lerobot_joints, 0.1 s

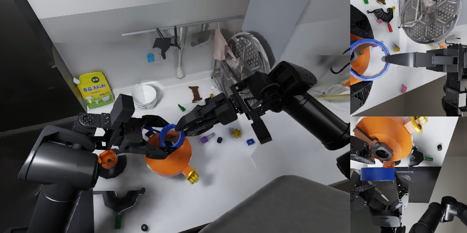R joints -53 -45 42 -95 7 -53 57, 418 -13 262, 1 87 -50, 0 50 87, 40. L joints -36 34 -21 -124 15 60 -75, 416 14 242, 0 -86 -50, -100 0 0, 76. Camera 143 81 766, 54 -15 -83, -26 -97 0
{"right_j1.pos": -52.7, "right_j2.pos": -44.7, "right_j3.pos": 42.2, "right_j4.pos": -95.1, "right_j5.pos": 6.6, "right_j6.pos": -53.4, "right_j7.pos": 57.1, "right_grip.pos": 43, "left_j1.pos": -35.5, "left_j2.pos": 33.6, "left_j3.pos": -20.5, "left_j4.pos": -124.1, "left_j5.pos": 15.0, "left_j6.pos": 59.5, "left_j7.pos": -74.7, "left_grip.pos": 82}

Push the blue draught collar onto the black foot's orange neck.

{"right_j1.pos": -52.9, "right_j2.pos": -45.8, "right_j3.pos": 41.9, "right_j4.pos": -94.8, "right_j5.pos": 5.3, "right_j6.pos": -54.4, "right_j7.pos": 57.4, "right_grip.pos": 44, "left_j1.pos": -35.5, "left_j2.pos": 33.6, "left_j3.pos": -20.5, "left_j4.pos": -124.1, "left_j5.pos": 15.0, "left_j6.pos": 59.5, "left_j7.pos": -74.7, "left_grip.pos": 37}
